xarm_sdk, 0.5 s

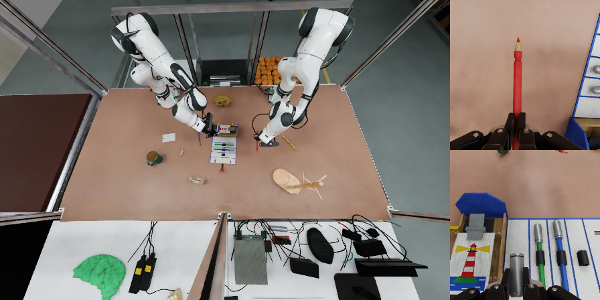R 403 -52 130, 3 61 -79, 100 -5 0, 17. L 454 263 129, -12 -20 -97, 8 -98 19, 9. Camera 859 38 1039, -33 -2 -94, 0 100 -2
right.set_servo_cartesian([402.7, -52.1, 130.4, -180.0, -37.9, 87.1])
right.set_gripper_position(163)
left.set_servo_cartesian([453.9, 263.4, 128.5, 168.9, 7.6, 3.0])
left.set_gripper_position(88)

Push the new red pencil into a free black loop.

right.set_servo_cartesian([402.6, -52.4, 130.5, -180.0, -37.9, 87.1])
right.set_gripper_position(0)
left.set_servo_cartesian([438.0, 240.3, 142.5, 164.7, -1.4, -20.7])
left.set_gripper_position(1)
